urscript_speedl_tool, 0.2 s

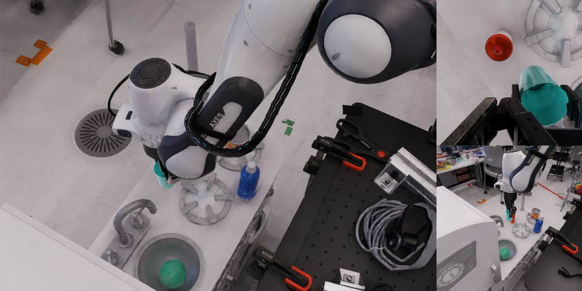R -120 929 515, -2 100 1, 51 2 -86, 47. Camera 1059, 0 85 53, 100 0 0

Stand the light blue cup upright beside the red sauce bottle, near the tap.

speedl(in_tool([-0.030, -0.024, 0.107, -0.01, -0.01, -0.01]), a=5)
rq_move(233)
